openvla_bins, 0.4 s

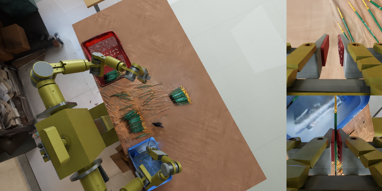R 39 418 1147, -45 0 89, -87 -20 -44, 4. L 27 -131 1223, 20 14 97, -30 95 -7, 15. Camera 1287, 0 -8 -100

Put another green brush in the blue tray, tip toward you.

126 146 130 106 125 157 0 144 137 135 128 125 92 54
